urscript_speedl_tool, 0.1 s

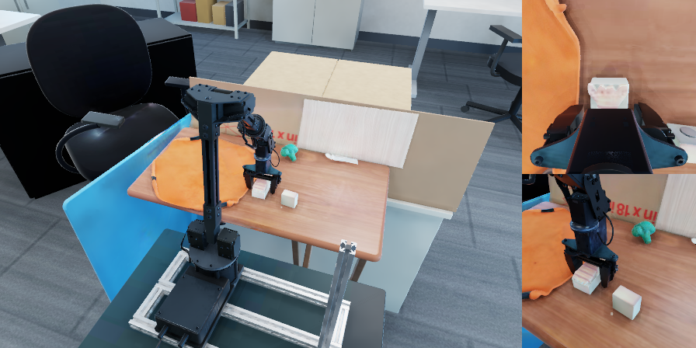R 3 597 678, 1 100 1, 95 0 -30, 51. Camera 614, 0 64 77, 100 0 0

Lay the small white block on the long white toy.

speedl(in_tool([0.016, -0.009, -0.144, 0.02, -0.06, -0.03]), a=5)
rq_move(0)
